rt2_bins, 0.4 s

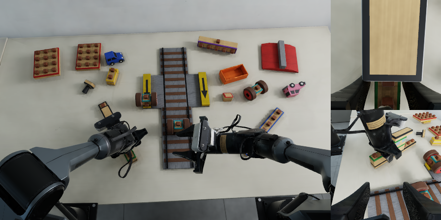R 201 -11 121, 17 85 -50, 98 -19 1, 55. L 234 169 26, 23 12 -97, 47 -88 0, 54. Camera -25 34 827, 43 -1 -90, -3 -100 0

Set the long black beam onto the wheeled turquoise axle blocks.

0 128 128 128 128 128 128 112 128 128 128 129 128 127 217
